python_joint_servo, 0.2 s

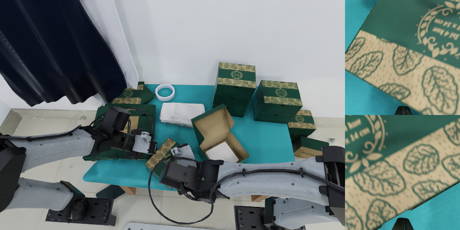R joints 78 84 44 -33 23 48, 125 -40 63, 44 20 -88, 43 -90 1, 0. L joints -30 80 30 -4 36 61, 208 76 63, 11 -74 -67, -96 9 -26, 0. Camera -84 -34 738, 54 6 -84, 6 -100 -4
right.servo_j([1.362, 1.459, 0.774, -0.568, 0.399, 0.842])
right.gripper.move(0.000)
left.servo_j([-0.515, 1.404, 0.516, -0.078, 0.630, 1.057])
left.gripper.move(0.000)

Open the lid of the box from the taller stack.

right.servo_j([1.360, 1.454, 0.787, -0.575, 0.404, 0.842])
left.servo_j([-0.516, 1.415, 0.509, -0.068, 0.657, 1.062])
